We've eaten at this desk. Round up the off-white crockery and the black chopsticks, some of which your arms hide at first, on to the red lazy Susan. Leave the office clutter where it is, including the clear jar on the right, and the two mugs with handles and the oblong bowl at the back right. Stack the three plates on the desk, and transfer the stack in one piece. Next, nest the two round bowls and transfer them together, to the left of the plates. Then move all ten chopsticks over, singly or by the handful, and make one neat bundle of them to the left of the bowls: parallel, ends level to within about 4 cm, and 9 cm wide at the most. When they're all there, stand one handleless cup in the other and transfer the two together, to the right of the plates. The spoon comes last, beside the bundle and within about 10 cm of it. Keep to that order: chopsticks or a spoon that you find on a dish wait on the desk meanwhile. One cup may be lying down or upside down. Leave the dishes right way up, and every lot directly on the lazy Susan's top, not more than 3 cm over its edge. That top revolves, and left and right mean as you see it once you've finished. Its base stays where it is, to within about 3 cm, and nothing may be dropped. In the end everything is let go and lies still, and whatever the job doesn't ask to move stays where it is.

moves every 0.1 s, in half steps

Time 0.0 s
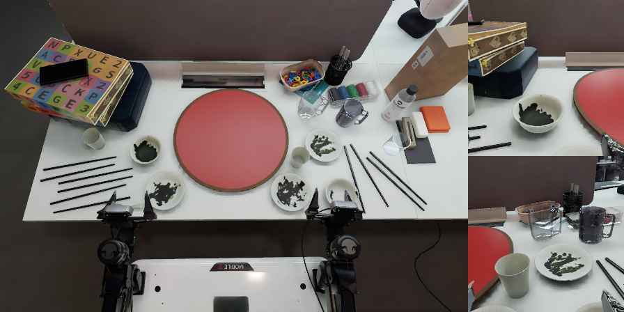C566 R581717316504506600600508496088 L426714312498503600600503502088

L506508498493502510500
L514518497487506519500
L518524495480508529488
L520528493476508535488
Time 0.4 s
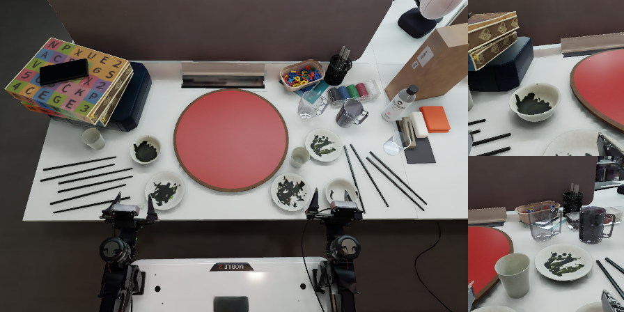C566 R581717316504506600600508496088 L430718312502512599599514496080

L520530493474508537483
L518532493476508537488
L516530493476508537483
L516528493476508537489
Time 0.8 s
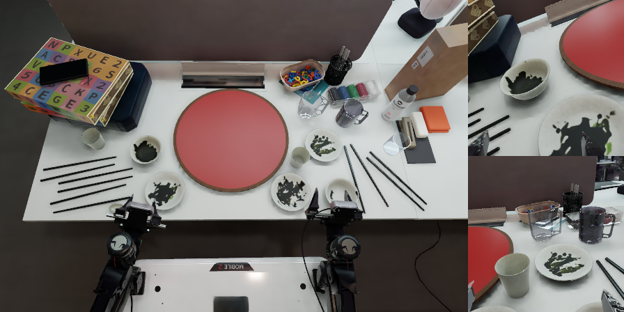C566 R581717316504506600600508496088 L434723310505527596594532487061

L516528493476508537484
L516528493478508537489
L516528493478508537483
L516526493478508537488
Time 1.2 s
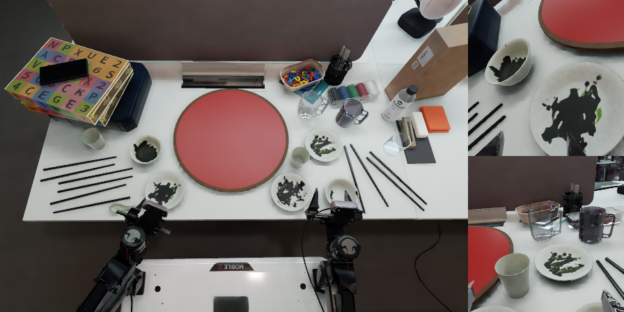C566 R581717316504506600600508496088 L439730308503545589581551471038

L516524493478508537484
L514526493478508535489
L514526495478508535489
L516526495478508535494
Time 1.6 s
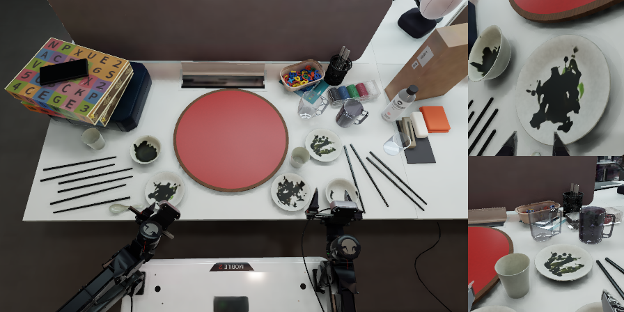C566 R581717316504506600600508496088 L442735307498558581565563457021

L516524493478506535500
L514524493478506535500
L512522495480506531500
L510522495482506529500
